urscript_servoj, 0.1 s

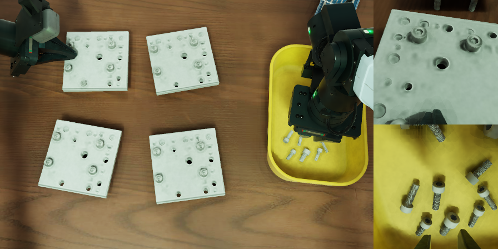R joints 8 112 81 -63 1 19, 338 -216 64, -11 0 -99, -22 -97 3, 16. L joints 9 150 125 -75 55 98, 483 206 48, 6 -80 -59, -99 -11 6, 0. Camera 142 4 712, 30 -2 -95, 0 -100 2
servoj([0.1417, 1.9528, 1.4055, -1.0978, 0.0167, 0.3385]) # right
rq_move(213) # right
servoj([0.1627, 2.6157, 2.1805, -1.3003, 0.9518, 1.7134]) # left
rq_move(255) # left

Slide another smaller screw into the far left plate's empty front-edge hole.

servoj([0.1219, 1.9830, 1.4422, -1.0796, -0.0056, 0.3641]) # right
rq_move(214) # right
servoj([0.1624, 2.6275, 2.1618, -1.2936, 0.9059, 1.7139]) # left
